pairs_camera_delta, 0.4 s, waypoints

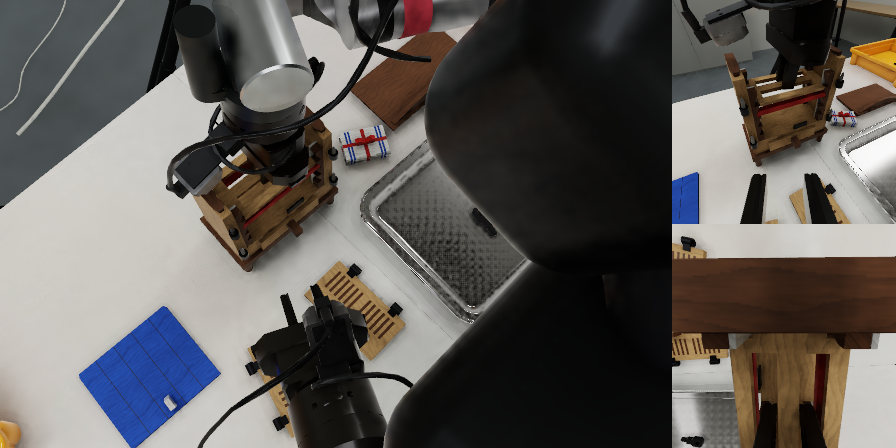R -92 -70 771, -10 38 92, -67 -71 22, 13. L -37 86 688, -30 -81 50, 95 -29 10, 24. Camera 884, 0 -34 -94

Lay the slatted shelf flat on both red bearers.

R: position x=+1 y=+2 z=+7 rotation rx=+0.1 ry=+0.1 rz=+0.1 grip=-13 | L: position x=+0 y=+0 z=+0 grip=-1
